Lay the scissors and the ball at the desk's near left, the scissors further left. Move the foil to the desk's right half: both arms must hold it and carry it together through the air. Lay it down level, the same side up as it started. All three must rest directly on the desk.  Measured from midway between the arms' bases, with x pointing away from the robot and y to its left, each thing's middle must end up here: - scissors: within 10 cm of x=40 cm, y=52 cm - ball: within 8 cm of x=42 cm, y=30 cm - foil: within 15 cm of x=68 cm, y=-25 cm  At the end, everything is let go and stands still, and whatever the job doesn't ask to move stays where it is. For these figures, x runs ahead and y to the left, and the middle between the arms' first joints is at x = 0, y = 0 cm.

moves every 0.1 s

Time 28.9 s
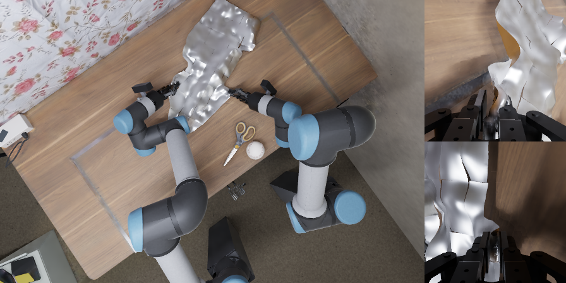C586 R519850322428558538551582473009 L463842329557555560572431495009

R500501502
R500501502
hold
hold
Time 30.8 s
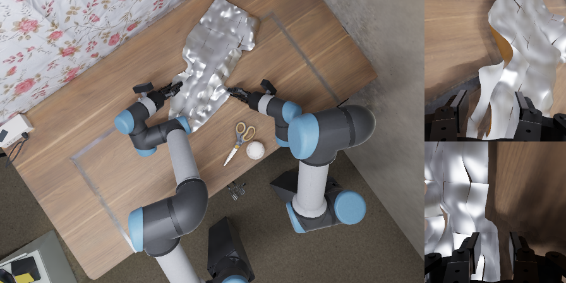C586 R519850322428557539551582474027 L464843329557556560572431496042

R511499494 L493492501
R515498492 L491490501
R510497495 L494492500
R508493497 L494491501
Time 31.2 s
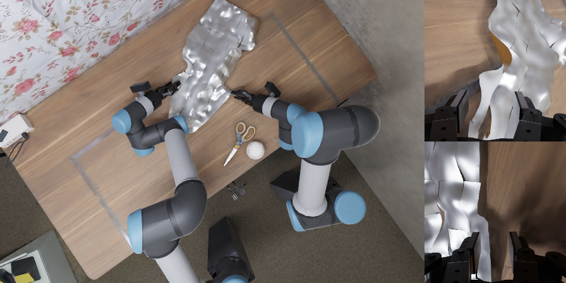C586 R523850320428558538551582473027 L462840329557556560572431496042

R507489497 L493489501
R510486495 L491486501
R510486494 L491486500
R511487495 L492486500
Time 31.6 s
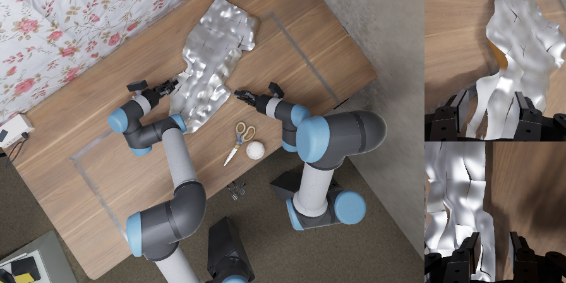C586 R526846318428558538551582473027 L459836329557556560572431496042

R508485497 L494486500501500500513
R505483498 L495485500501500500513
R502481499 L496484500501500500512
R503482498 L496484500
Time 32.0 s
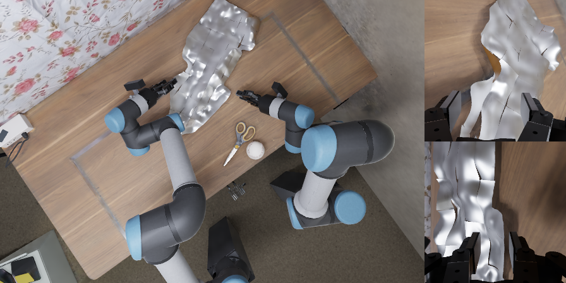C586 R528841318428557538551582473027 L458832329557555561572431496055

R503482499 L497484501
R503486499 L497487501
R501492500 L498492500
R500497499 L498497500
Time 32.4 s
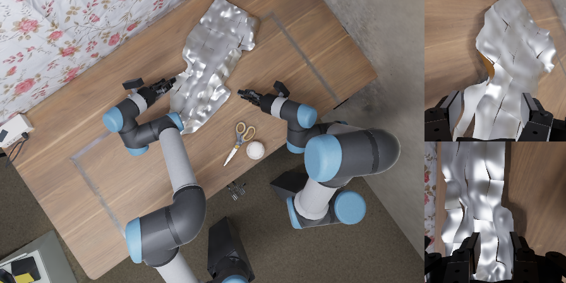C586 R529836317428557539551582474027 L458828330557555561572431496055

L498498500
L498498500
hold
hold
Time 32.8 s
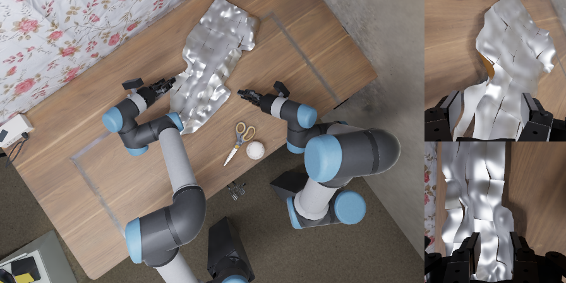C586 R529836317428557539551582473027 L458828330557555561572431495055

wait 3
R500500501
R501500503499500499500
R502500506498500498500
R503499510497501497500
R503498514497502495500
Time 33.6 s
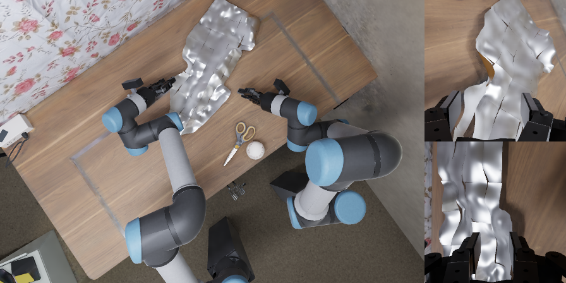C586 R529836318429560537552580471027 L457828329557555561572431495055

R504497516497502494500
R505495517496502493500
R506493518495502492500
R507491518495502491500
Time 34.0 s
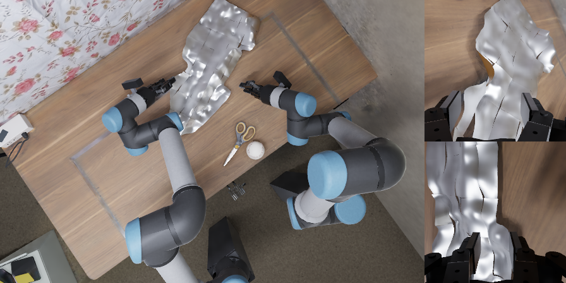C586 R531835324435568535558574465027 L457828330557555561572431495055

R508488516495502490500
R510485513494501489500
R511481511493501488500
R512477508493501488500
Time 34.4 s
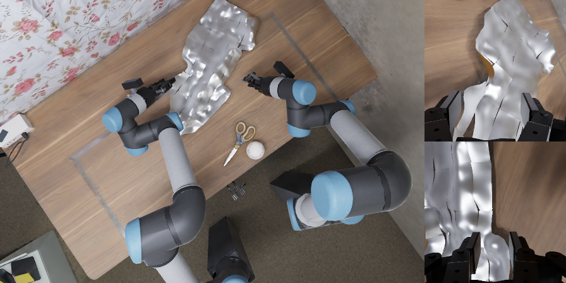C586 R535830328447580529568560457027 L457828330557555561572431495055

R513474504494501487500
R515470499494500487500
R516467495493500486500
R517464491493499487500
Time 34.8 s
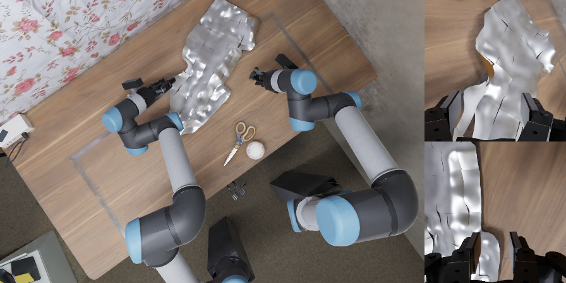C586 R541820327462590522576544452027 L457828330557555561572431495055

R518462487493499487500
R520460482494498487500
R521458478494498487500
R522458475494498487500
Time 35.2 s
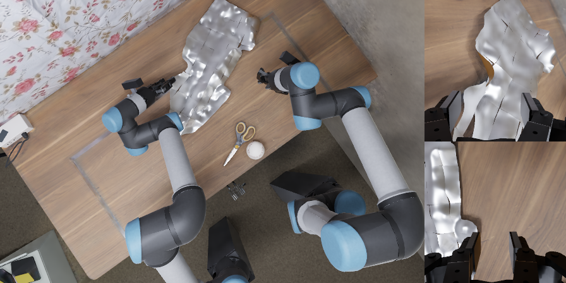C586 R548806320477596513583526450027 L457828330557555561572431495055

R522459474494498488500
R521460473495498489500
R520462472495497490500
R519465473496497491500
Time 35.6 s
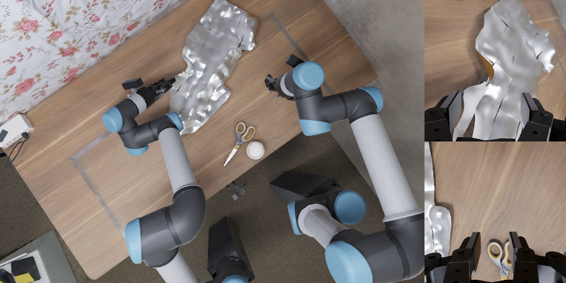C586 R556793310490599505587511451027 L457828330557555561572431495055

R518468475496498492500
R515472478497498493500
R512477482498498494500
R509483486499498496500
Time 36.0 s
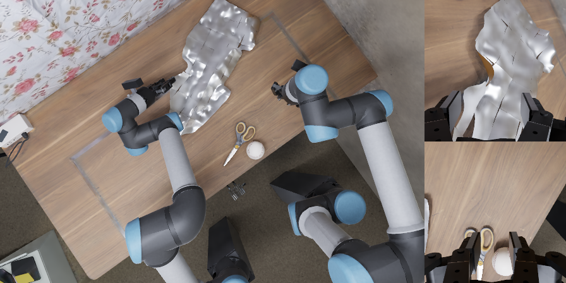C586 R561784301499600500588501453027 L457828330557555561572431495055

R506489492
R502494497
R500497501
R500498502
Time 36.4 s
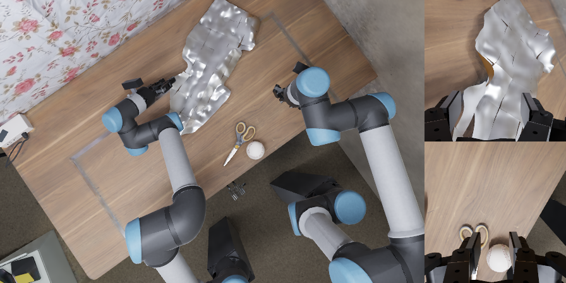C586 R562783300500600500589500454027 L457828330557555561572431495055

R500498502
R500498502
R500498502
hold
hold
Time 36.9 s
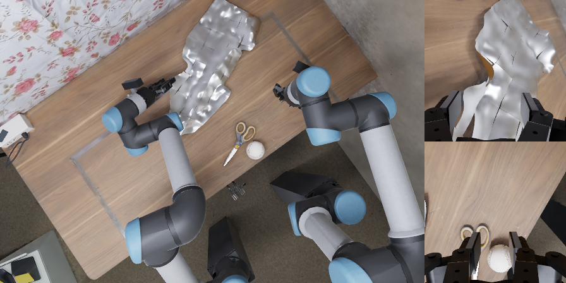C586 R562782300499600501589501454027 L457828330557555561572431495055

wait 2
L500495500
L500489500
L500484500
L500483500
L500483500
